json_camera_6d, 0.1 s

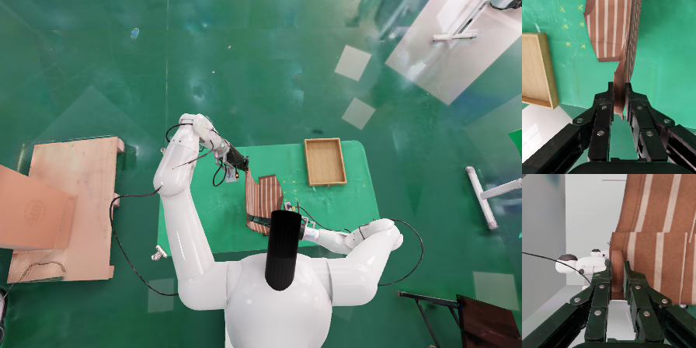R -46 190 1148, -96 -26 7, -2 34 94, 12. L -72 -27 1215, 34 31 89, -94 14 30, 12. Camera 1437, 1 -35 -94
{"right": {"position": [-0.046, 0.190, 1.148], "rotation": [0.266, -0.904, 0.336, -0.023, 0.342, 0.939], "gripper": 0.012}, "left": {"position": [-0.072, -0.027, 1.215], "rotation": [0.031, 0.938, -0.344, -0.942, 0.143, 0.305], "gripper": 0.012}}

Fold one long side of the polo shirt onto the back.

{"right": {"position": [-0.089, 0.202, 1.173], "rotation": [0.258, -0.910, 0.326, 0.011, 0.340, 0.940], "gripper": 0.000}, "left": {"position": [-0.114, -0.017, 1.240], "rotation": [0.039, 0.938, -0.346, -0.960, 0.131, 0.246], "gripper": 0.000}}
